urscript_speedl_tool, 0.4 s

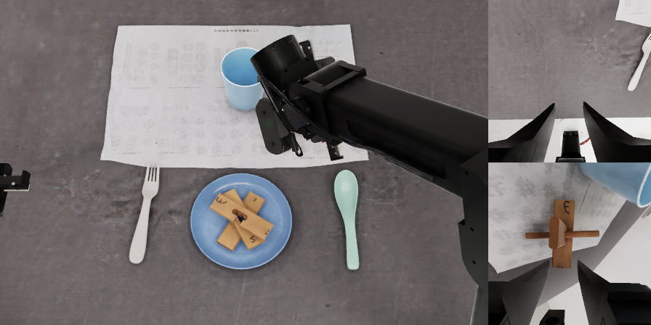R 138 644 442, 33 72 60, -27 -54 80, 40. L -322 582 229, 0 100 0, 100 0 1, 40. Camera 712, 1 89 45, 100 -1 0

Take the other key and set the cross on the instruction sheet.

speedl(in_tool([0.000, 0.000, -0.020, -0.01, -0.01, 0.00]), a=5) # right
rq_move(134) # right
speedl(in_tool([-0.001, 0.062, 0.003, 0.02, -0.01, -0.18]), a=5) # left
rq_move(122) # left
